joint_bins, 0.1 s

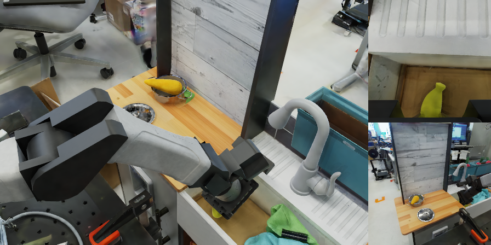R joints -14 179 134 -18 -15 -15, 562 -103 -72, 49 15 -86, 11 -99 -11, 28. Camera 238 -378 626, 43 56 -71, 79 -61 0

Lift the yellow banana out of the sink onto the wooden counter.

128 128 129 128 128 128 67
